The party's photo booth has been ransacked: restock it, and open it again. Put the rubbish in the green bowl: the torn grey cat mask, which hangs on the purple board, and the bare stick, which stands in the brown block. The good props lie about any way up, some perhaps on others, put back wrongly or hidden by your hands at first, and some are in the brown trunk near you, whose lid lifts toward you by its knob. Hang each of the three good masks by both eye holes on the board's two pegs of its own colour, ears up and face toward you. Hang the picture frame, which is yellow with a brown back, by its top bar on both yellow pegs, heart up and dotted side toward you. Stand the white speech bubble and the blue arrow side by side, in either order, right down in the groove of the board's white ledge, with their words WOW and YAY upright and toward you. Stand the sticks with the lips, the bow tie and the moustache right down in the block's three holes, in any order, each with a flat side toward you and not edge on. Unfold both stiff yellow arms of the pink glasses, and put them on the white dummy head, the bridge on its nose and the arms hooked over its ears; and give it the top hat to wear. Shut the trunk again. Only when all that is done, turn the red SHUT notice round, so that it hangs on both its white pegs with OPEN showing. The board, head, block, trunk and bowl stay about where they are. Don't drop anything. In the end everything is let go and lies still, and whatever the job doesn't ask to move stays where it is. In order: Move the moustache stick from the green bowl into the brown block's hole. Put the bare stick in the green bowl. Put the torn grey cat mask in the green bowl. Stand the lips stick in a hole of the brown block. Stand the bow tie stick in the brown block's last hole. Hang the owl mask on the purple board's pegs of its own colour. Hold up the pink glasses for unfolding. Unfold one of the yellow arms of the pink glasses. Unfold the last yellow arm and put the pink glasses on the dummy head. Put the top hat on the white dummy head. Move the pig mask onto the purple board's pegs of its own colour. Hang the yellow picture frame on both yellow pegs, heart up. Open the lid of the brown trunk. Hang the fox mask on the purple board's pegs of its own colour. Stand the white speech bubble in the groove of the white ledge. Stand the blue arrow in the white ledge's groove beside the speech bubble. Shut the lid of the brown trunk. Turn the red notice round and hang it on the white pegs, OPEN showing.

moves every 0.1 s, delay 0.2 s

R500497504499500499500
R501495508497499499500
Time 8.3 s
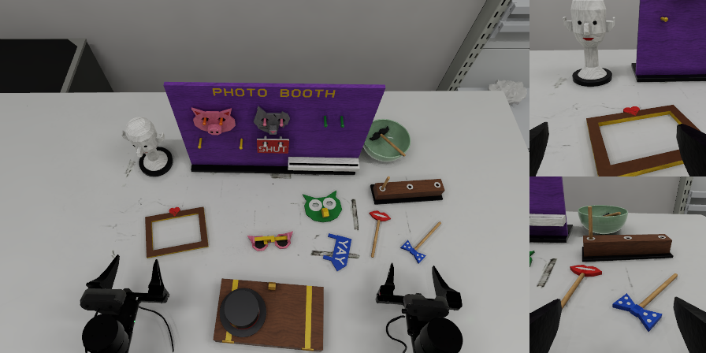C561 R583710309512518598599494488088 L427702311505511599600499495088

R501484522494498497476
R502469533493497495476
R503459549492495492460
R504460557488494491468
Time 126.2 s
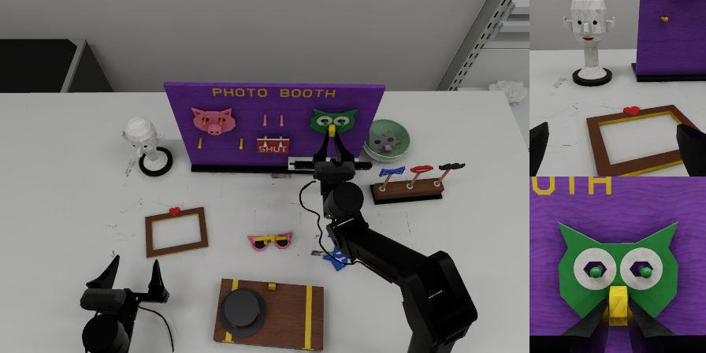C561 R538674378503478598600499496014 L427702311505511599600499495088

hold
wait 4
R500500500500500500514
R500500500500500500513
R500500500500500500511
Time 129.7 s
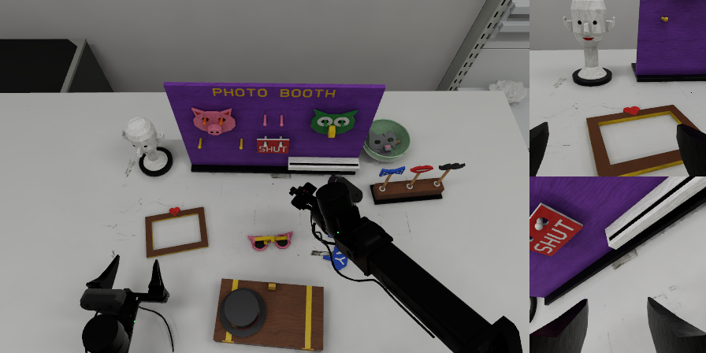C561 R522698348471563572571565472046 L427702311505511599600499495088

R489521477465517510507
R490521477466520508500
R491521476466521506500
R492519476467522503500
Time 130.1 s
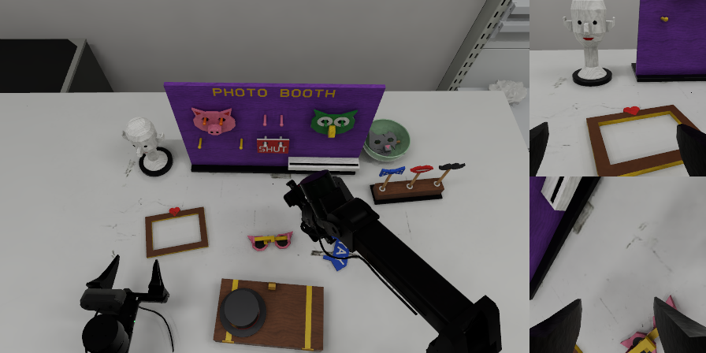C561 R517706341471584546552554434056 L427702311505511599600499495088

R493519476467523501500
R493517477470522499500
R495515479472521498500
R497510484480516497500
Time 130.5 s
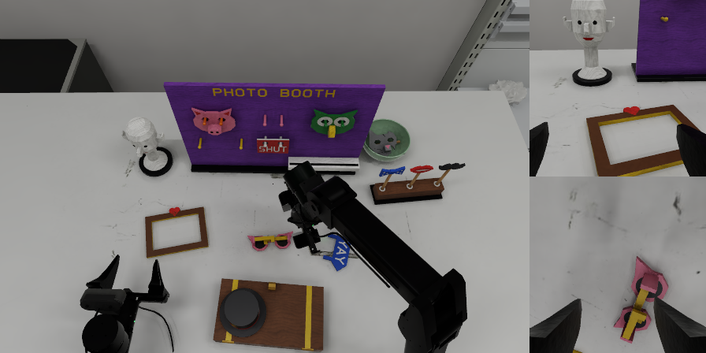C561 R513711335474594521531528409056 L427702311505511599600499495088

R500508486486511497500
R502504491492505497500
R502502494496502498500
R503501496
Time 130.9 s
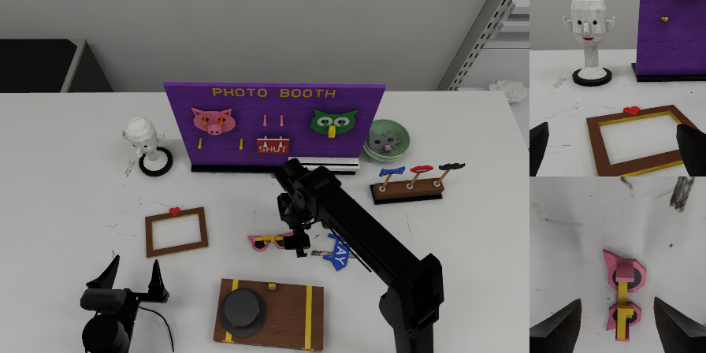C561 R511715330477597500510503401056 L427702311505511599600499495088

R503501496
R503501496
R503501496
R503501497
R502500498
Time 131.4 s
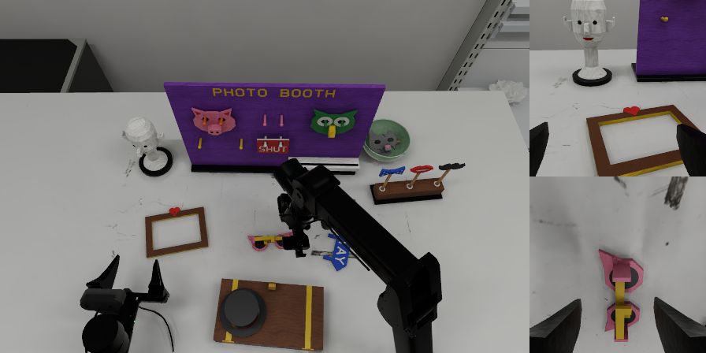C561 R511716330478597499509501400056 L427702311505511599600499495088

R501500499
R501500499
hold
hold
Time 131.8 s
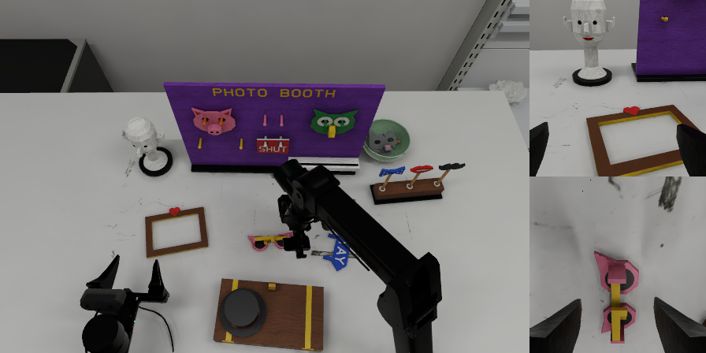C561 R511716329478598498509500400056 L427702311505511599600499495088

hold
R500503500
R500506500
R498511500
R497514500
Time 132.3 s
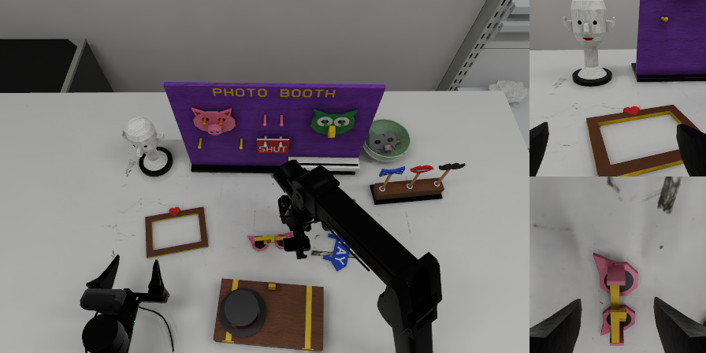C561 R511716329479598498509500400056 L427702311505511599600499495088

R496515501
R497513502
R497512502501501500500
R498510501
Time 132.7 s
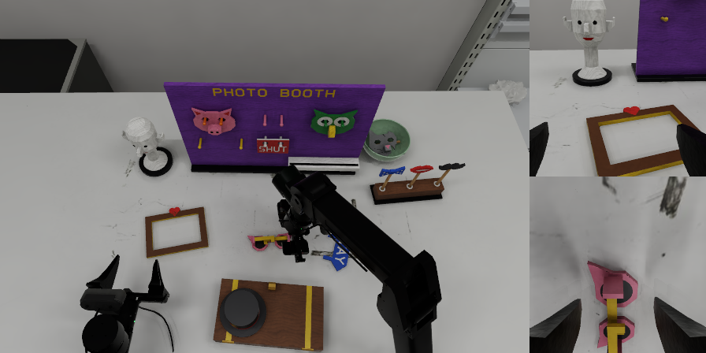C561 R511721329479598498509500400056 L427702311505511599600499495088

R498509501
R498509501
R498510500
R498509500
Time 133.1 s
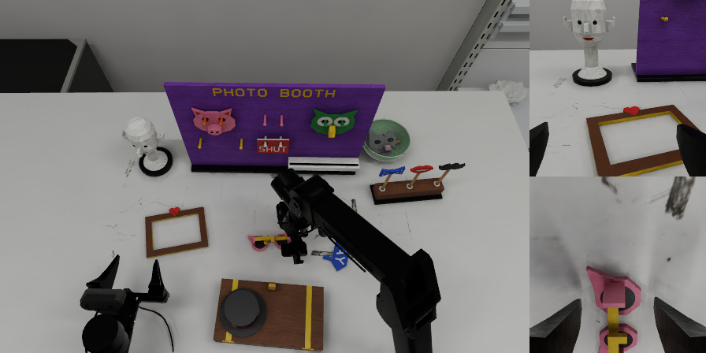C561 R510724329479598499509501400056 L427702311505511599600499495088

R498508501
R499505501
R499504501
R500503500500500500460
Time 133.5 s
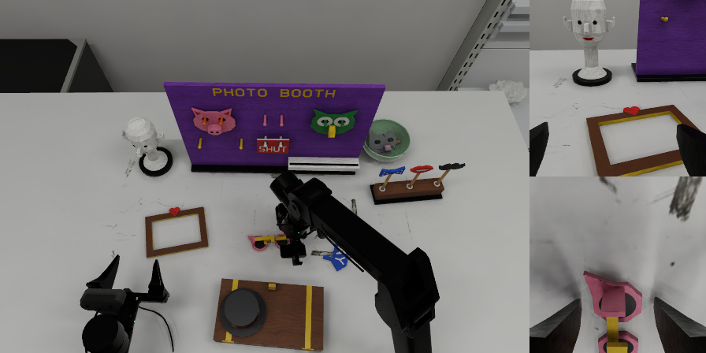C561 R510726329479598499509501400056 L427702311505511599600499495088

R500503500500500500460
R500503502500500499460
R500503501500500499463
R500502501500500499463
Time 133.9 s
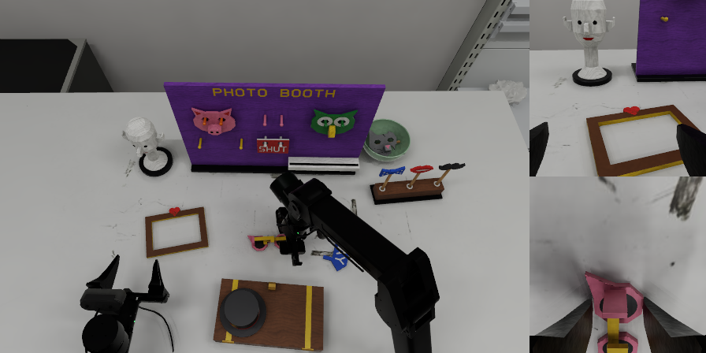C561 R510726328479598499509501400038 L427702311505511599600499495088

R500502501500500499463
R500502501
R500502501
R500502501
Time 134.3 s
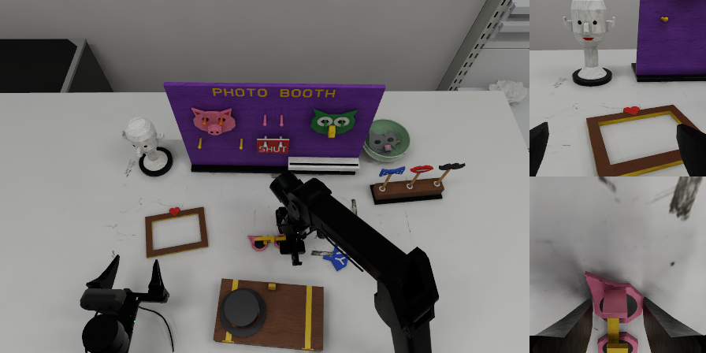C561 R510726328479598498509500400038 L427702311505511599600499495088

R501502501
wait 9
R501499500 L505498500499504501500
R501495500 L511495500499508501500
R501487500 L524489500498517502500
R501479500 L534486500498524503500
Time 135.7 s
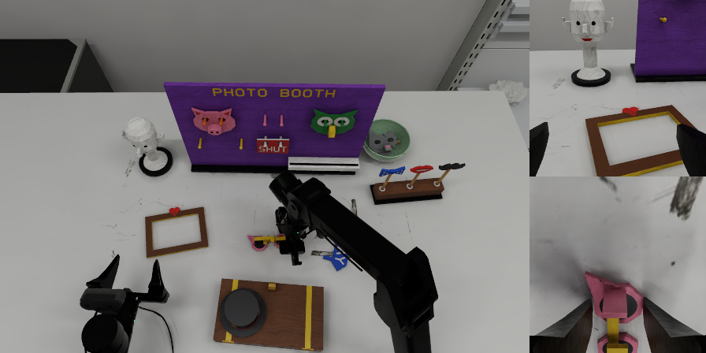C561 R510726329479598498509500400038 L428701311508512599600499492088

R499470497502495504490 L544480499498532504491
R498466494504490508490 L550477499499537504491
R496461491510480514490 L553475498500539503487
R496461489514472519490 L553476497501539502492
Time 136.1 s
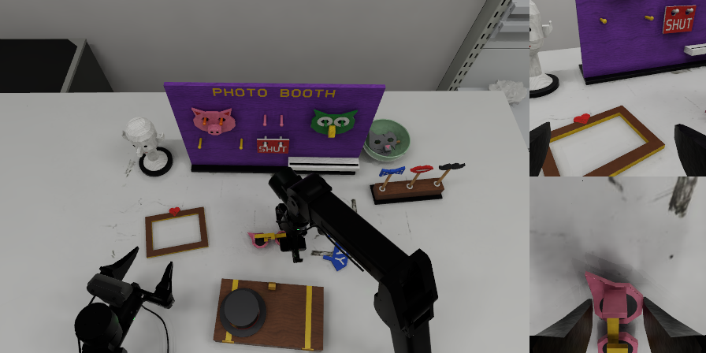C561 R510723329481598500510501400038 L438697311532516593595500468085

R494460488521465522490 L553476496501539501489
R492459488527460523490 L552476496502540500492
R490456488533458523490 L552476495502539499488
R491456488536457523490 L551476494503539497491
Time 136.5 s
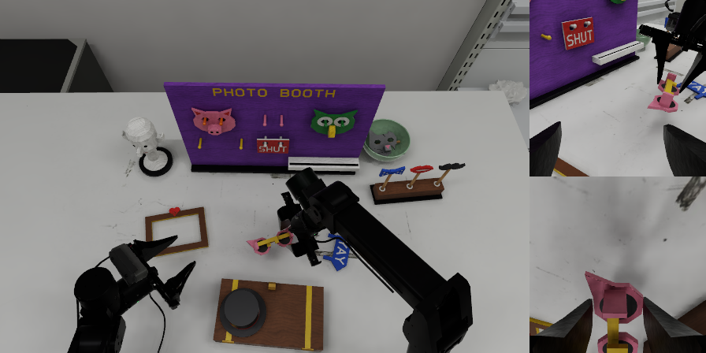C561 R510710324460592507540525412038 L460688311576519563564500423068

R491456488539459521490 L550478494502537496495
R492455489542460520490 L549479494502535495500
R492455488545462518490 L542484495502527495500
R493454488548464517490 L536489495501520496500
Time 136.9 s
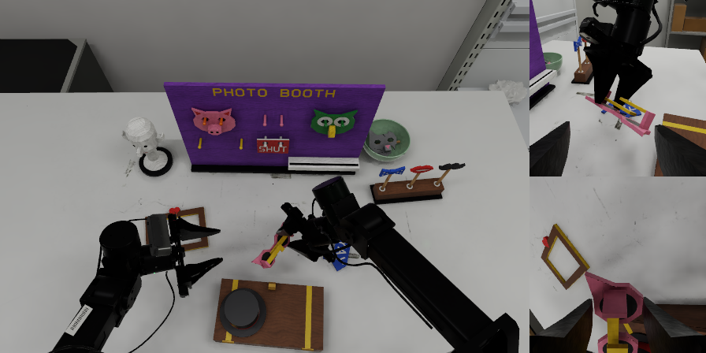C561 R508699320437576515562561450038 L477680310596516525525500403058

R493454487550466516490 L525495496500511498500
R493454487551468516490 L516499498499506499500
R494455486553470514490 L507501500
R495455486554471514490 L503501501
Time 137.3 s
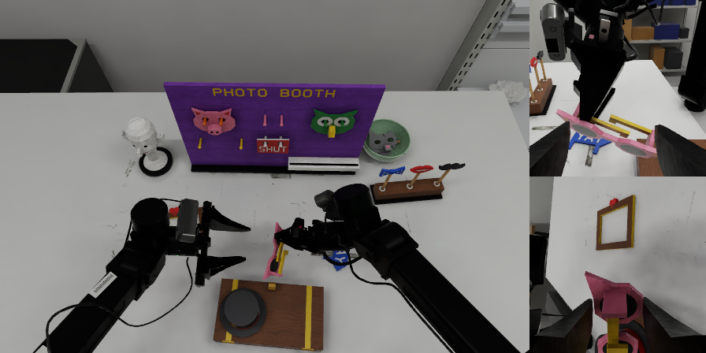C561 R506686316416551518554581523038 L492675309599511498497501400058

R496454485556473513490
R497455484557475513490
R497458484553479512490 L501502500
R498461484549481511490 L501502500
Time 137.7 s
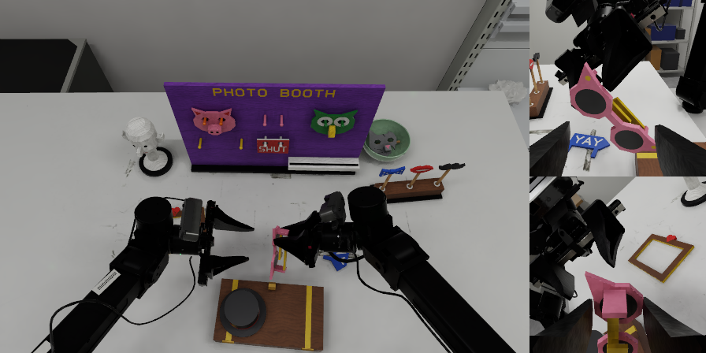C561 R504674313405529514528553580038 L493675309599510496496501400058

R500469486537486509490
R501476488527489507490
R502483490516493505490
R502487491509495503490
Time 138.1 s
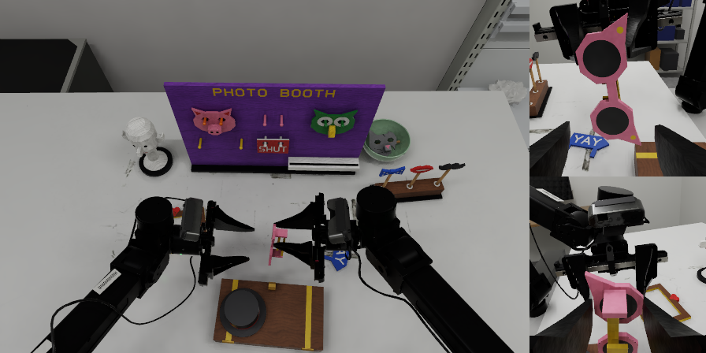C561 R503665310401515507509509599038 L493675309599510496496500400058

R503490493505496503490
R503490493504496503490
R503490492503496503490
R502491492503497502490
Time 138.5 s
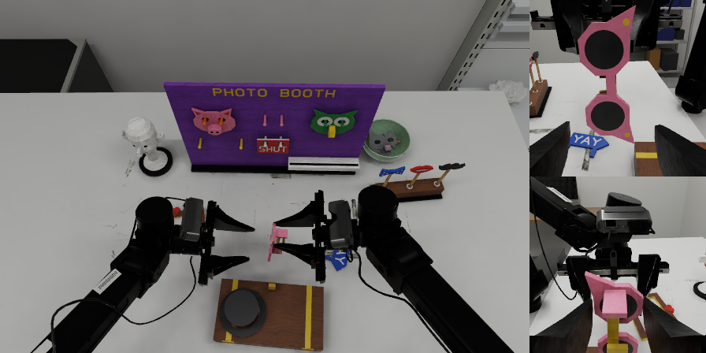C561 R503664310401513506506501600038 L493675309599510496496500400058

R502493494503498502490
R501496497
R500498499
hold
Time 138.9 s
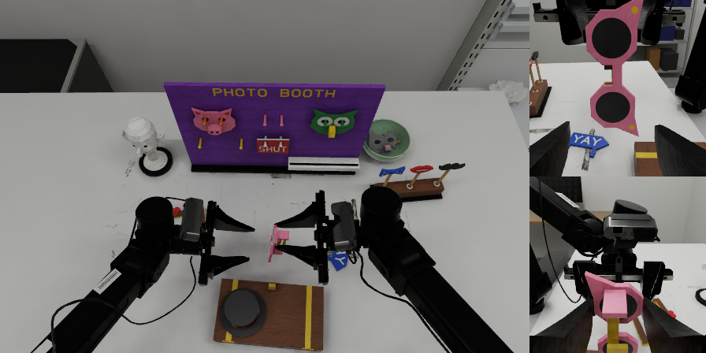C561 R503662308401511504504498600038 L493675309599510496496500400058

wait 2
L503500500
L506500499
L511501499
L515501500501500501500
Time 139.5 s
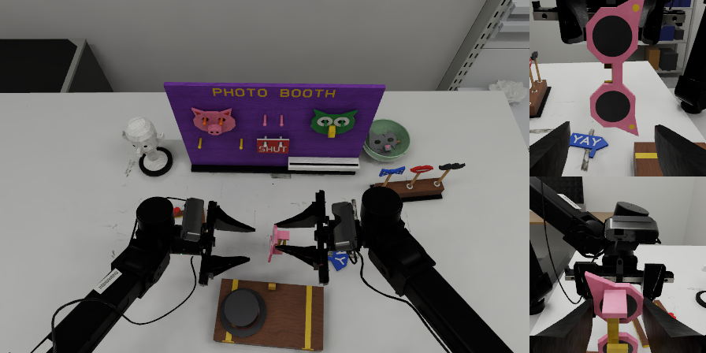C561 R503661308401510504503498600038 L494675308599510496496500400058

L510501501
L509500501
L509501501
L510501501
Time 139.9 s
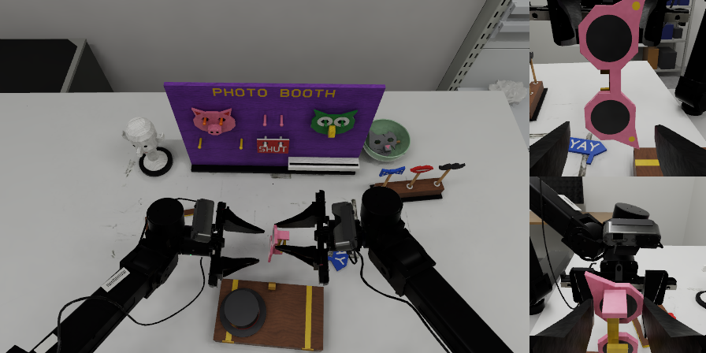C561 R503661308401510504503498600038 L498676308599511495495500400058

L508500501
L507499501
L507499501
L506499501
